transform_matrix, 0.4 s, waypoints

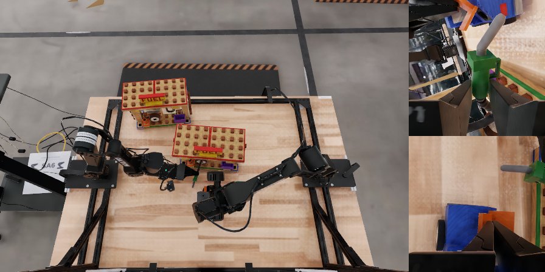R -96 3 84, 34 37 -86, 93 -2 36, 0. L -20 56 85, -4 -95 -30, 27 28 -92, 13. Camera -296 6 1050, 42 1 -91, 0 -100 -1
right matrix: -0.118 0.932 0.344 -0.096 0.928 -0.021 0.373 0.003 0.355 0.363 -0.862 0.084; gripper: 0.000
left matrix: -0.961 0.273 -0.040 -0.020 0.118 0.276 -0.954 0.056 -0.249 -0.921 -0.298 0.085; gripper: 0.013

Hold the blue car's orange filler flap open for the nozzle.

right matrix: -0.104 0.887 0.450 -0.102 0.882 -0.126 0.453 0.004 0.459 0.444 -0.770 0.082
left matrix: -0.968 0.246 0.051 -0.020 0.042 0.357 -0.933 0.047 -0.248 -0.901 -0.356 0.085; gripper: 0.000
